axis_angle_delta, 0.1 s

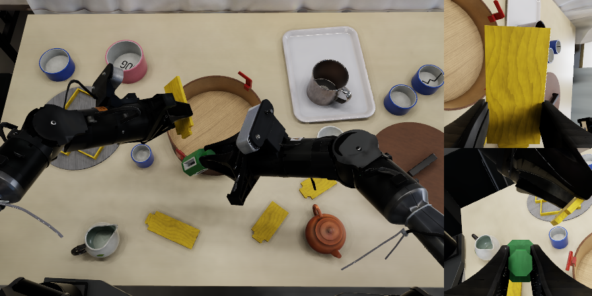R 232 18 260, 15 89 -42, 92 -29 -28, 18. L 309 81 247, 43 -68 -59, 7 -63 78, 43. Camera 8 -16 849, 37 3 -93, 3 -100 -1

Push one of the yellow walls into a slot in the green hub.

right position: 0.0 0.0 0.0; gripper: 0.0
left position: -2.0 -0.8 0.4; rotation: -0.73 -0.58 0.37 1.5; gripper: 3.2
